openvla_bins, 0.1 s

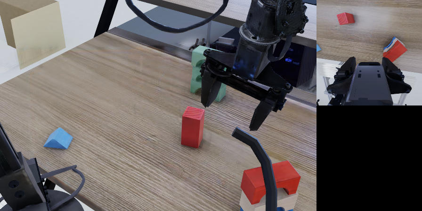R 89 0 456, -11 74 67, 83 44 -35, 56. Camera 426, 0 -81 -59

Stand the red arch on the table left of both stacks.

135 133 126 126 140 136 255
